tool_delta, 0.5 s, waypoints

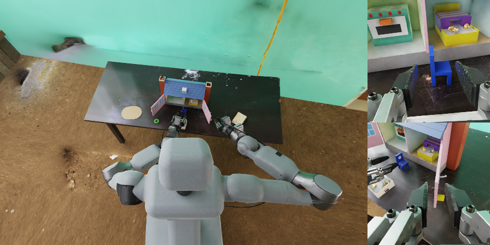R 206 1083 598, -38 50 78, 90 0 44, 23. L -6 1223 725, 27 26 93, 96 0 -28, 45. Camera 1274, 0 88 47, 100 -1 0

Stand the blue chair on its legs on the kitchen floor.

R500500500500500500501 L484509496499500501501
